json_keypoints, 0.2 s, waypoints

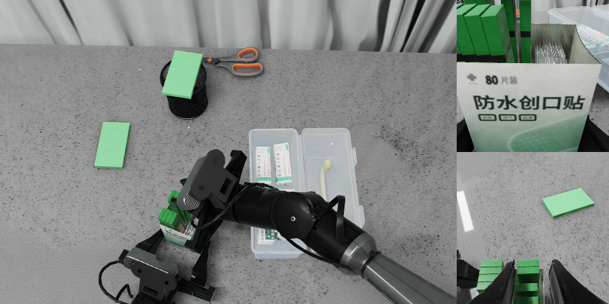R 289 105 138, 33 79 -52, 93 -37 2, 25. L 241 111 32, 92 -33 -21, -34 -94 -1, 76. Camera 3 5 859, 45 4 -89, 4 -100 -2
{"right": {"points": [249.5, 10.4, 200.2, 267.9, 113.6, 137.7, 309.7, 96.7, 138.4]}, "left": {"points": [131.0, 151.5, 57.3, 224.7, 66.4, 31.7, 257.7, 156.4, 32.8]}}

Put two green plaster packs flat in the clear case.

{"right": {"points": [247.0, 10.3, 199.0, 264.7, 113.8, 136.5, 307.7, 96.5, 137.2]}, "left": {"points": [131.0, 151.7, 57.5, 225.0, 67.3, 31.9, 257.4, 155.4, 32.9]}}
